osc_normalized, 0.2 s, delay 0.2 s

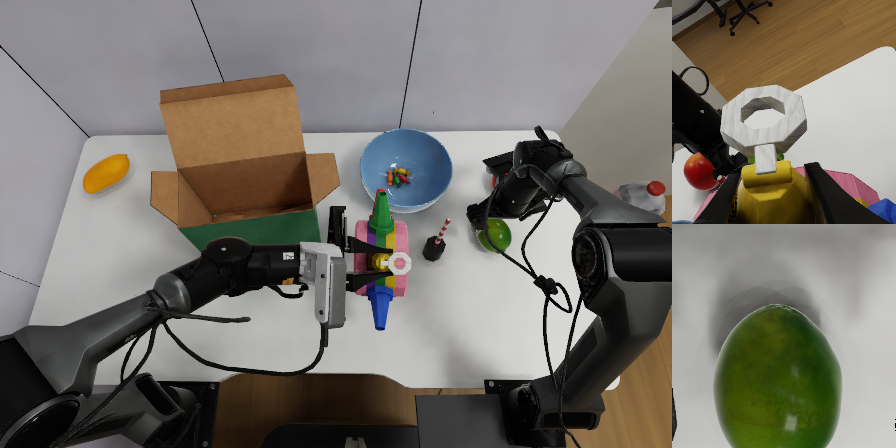R 353 -313 68, -5 -3 -100, 27 -96 1, 99. L 198 -53 277, 10 -96 -28, -92 2 -40, 28. Camera 1 -3 862, 41 3 -91, 0 -100 -4

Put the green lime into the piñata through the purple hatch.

[-0.008, 0.000, -0.041, 0.000, 0.016, -0.001, -1.00, 0.000, 0.000, 0.000, 0.000, 0.000, 0.000, 1.00]
